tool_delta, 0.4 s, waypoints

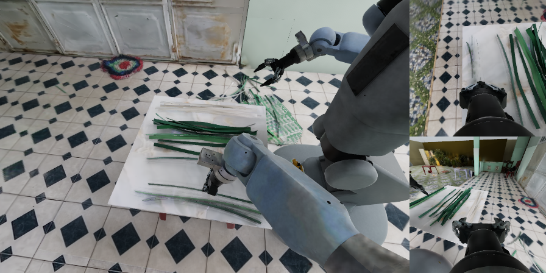R 245 581 768, -81 57 -11, -14 -1 99, 103. L -4 675 263, -33 94 7, 21 1 98, 2. Camera 722, 0 80 60, 100 0 0

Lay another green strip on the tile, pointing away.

L518543503501500496498
